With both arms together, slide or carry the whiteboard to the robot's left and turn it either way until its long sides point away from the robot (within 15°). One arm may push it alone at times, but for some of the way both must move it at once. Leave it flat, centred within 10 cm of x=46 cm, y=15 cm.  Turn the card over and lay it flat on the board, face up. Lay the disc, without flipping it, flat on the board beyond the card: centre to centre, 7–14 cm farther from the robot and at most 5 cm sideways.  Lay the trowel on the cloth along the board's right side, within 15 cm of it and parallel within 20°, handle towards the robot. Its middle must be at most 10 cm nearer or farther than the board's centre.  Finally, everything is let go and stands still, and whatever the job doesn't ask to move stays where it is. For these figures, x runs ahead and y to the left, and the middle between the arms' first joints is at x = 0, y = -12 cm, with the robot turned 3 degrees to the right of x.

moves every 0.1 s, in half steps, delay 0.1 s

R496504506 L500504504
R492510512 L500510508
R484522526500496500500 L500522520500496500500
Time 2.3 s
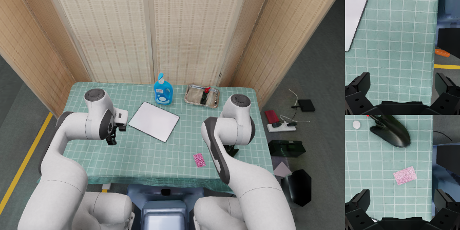C558 R561723354500600502495502400085e555640235 L433722356499600500498500400085e430640237

R474534540 L498536532
R464552554498492500500 L498552544498492500500
R456564564496492500500 L498564552498490500500
R450570572496492502500 L496570558498488500500
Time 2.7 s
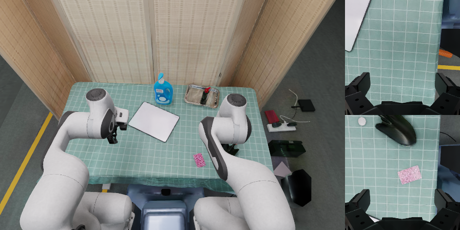C558 R557727360501600503499504400085e555638241 L433726360499600501500501400085e430638242

R448570576494492502500 L496572560498488500500
R448568580494492502500 L496572560496488500500
R448568580494492502500 L496570562496488500500
R448568582496494504500 L498566564496488500500
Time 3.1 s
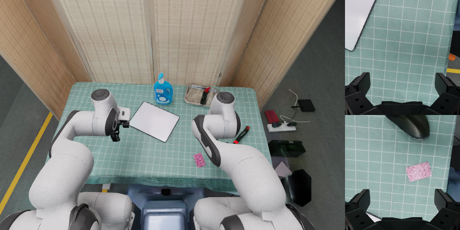C558 R551736369501600503505503400085e555633254 L432736367499600501505501400085e430634254

R448568582496494504500 L498564568498488500500
R448568580496494502500 L498564568498488500500
R448570580496492502500 L498566568498488500500
R448570580496492502500 L500566568498488500500
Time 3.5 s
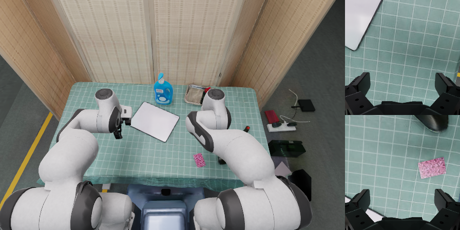C558 R545744378501600503509503400085e554632268 L432744374499600501509501400085e430632265

R448572582496492502500 L500568570498488500500
R450572582496494502500 L500568570498488500500
R450572582496492502500 L500568570498488500500
R452572582496492500500 L498568570498488500500
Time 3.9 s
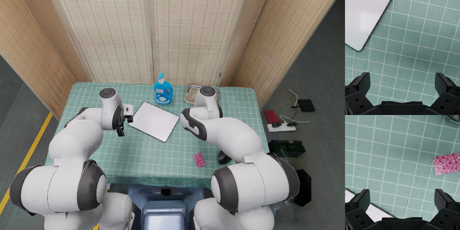C558 R538753389500600502514502401085e553633285 L432753383499600500514500401085e431632280

R452574584496492500500 L498568572498488500500
R452574584498492500500 L498568572498488500500
R454574584498490500500 L498570572498490500500
R454576584498490498500 L498570572498490500500
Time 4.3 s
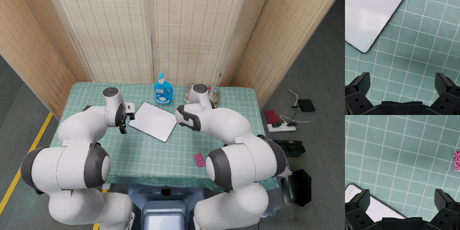C558 R532760398499600501518501402085e551636298 L431761390499600500518500402085e431633291

R454576584498490498500 L498570572498488500500
R454576584498490498500 L498570572500488500500
R454576584498490498500 L498570572500488500500
R454576586500490498500 L498572572500490500500
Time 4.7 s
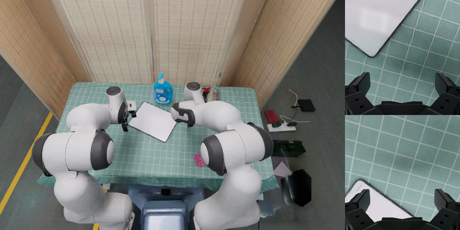C558 R525769408499600500523500403085e549642311 L431770398500600499523499403085e431637304

R452576586500490500500 L498572572500490500500
R452576586500490500500 L496572572500488500500
R454576584500490500500 L496570572500488500500
R466560566500492498500 L496554558500490500500
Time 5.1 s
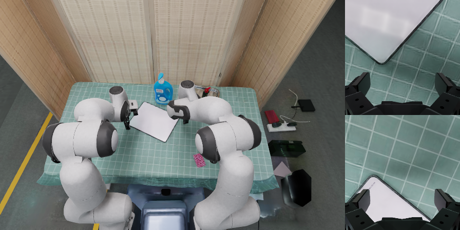C558 R518779419499600500528500404085e546651323 L431780406500600498528498404085e430643316

R470558558500494498500 L496550552502492500500
R476554550498494498500 L496548546502494500500
R478552546498494498500 L494546540502494500500
R484542536 L494536532
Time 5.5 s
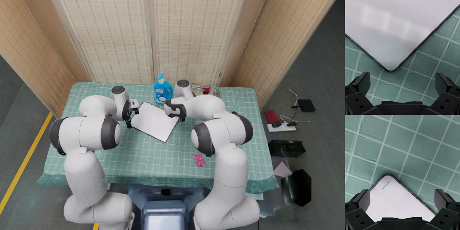C558 R514785426499600500530501405085e544657330 L431786411500600498530498405085e430647323

R488542528 L494534528
R492538522 L496530526
R494536518 L496528524
R496534516498496498500 L496528522
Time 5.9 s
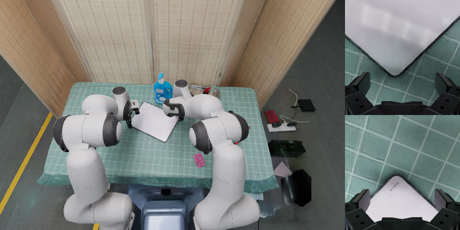C558 R512789428499600500531501405085e543661333 L431789413500600497530498405085e430650326

R496532516 L496526520502496502500
R498532514 L496526518
R498534512 L496524518
R498532510 L496522516
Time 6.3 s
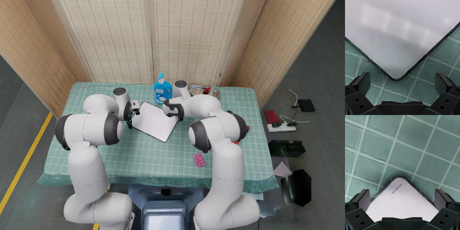C558 R512792429499600500531500405085e543664335 L431792413500600497531497405085e430652328

R498526508 L496518516
R498520508 L496514514
R500516510 L496510514
R500514510 L496508514
